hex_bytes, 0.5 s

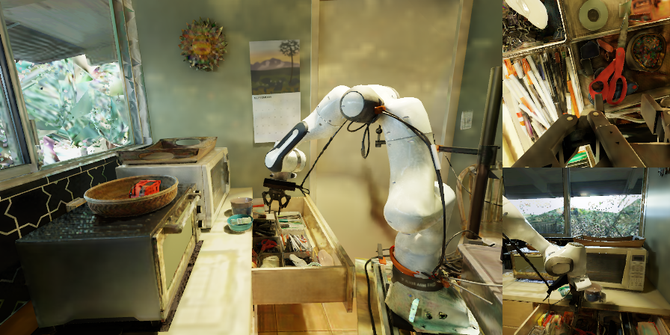R 91 477 1098, -15 99 -3, -97 -14 20, 42. Camera 740, -1 22 97, 100 4 0

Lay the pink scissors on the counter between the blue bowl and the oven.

71E7C8B3A6328E2958991
